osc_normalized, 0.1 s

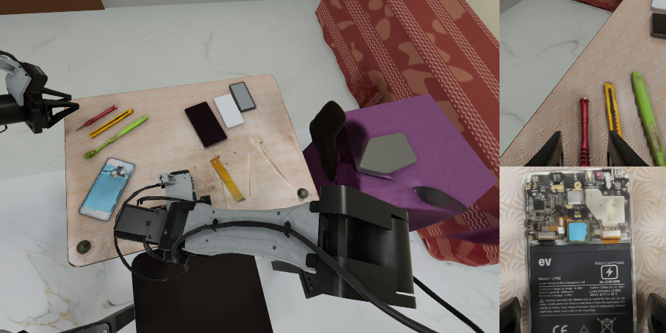R 227 30 20, 44 0 -90, 0 -100 0, 81. L 521 244 97, 43 -74 -51, -86 -51 1, 30. Camera 91 -22 614, 33 -21 -92, -25 -96 12

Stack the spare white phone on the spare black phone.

[0.000, -0.045, 0.111, -0.045, 0.020, 0.016, -0.65, 0.000, 0.000, 0.000, 0.000, 0.000, 0.000, 0.37]
